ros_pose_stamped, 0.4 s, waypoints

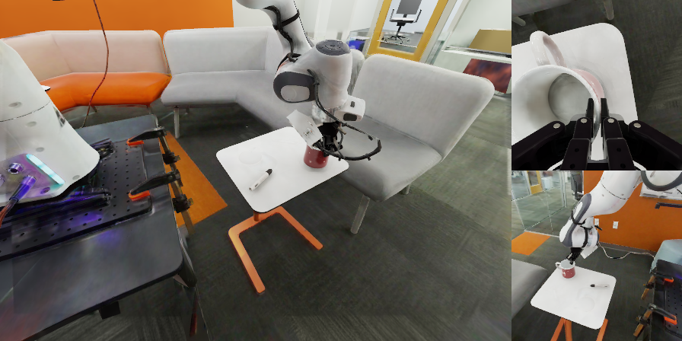R 692 -91 77, 27 7 -96, -9 -99 -10, 9. Camera 237 -488 503, 32 67 -67, 90 -44 -1
pose: {position: {x: 0.6916, y: -0.0909, z: 0.0772}, orientation: {x: -0.989, y: 0.051, z: -0.133, w: 0.044}}
gripper: {position: 0.0088}

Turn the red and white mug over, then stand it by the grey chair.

pose: {position: {x: 0.6911, y: -0.0899, z: 0.0738}, orientation: {x: -0.989, y: 0.050, z: -0.132, w: 0.044}}
gripper: {position: 0.0005}
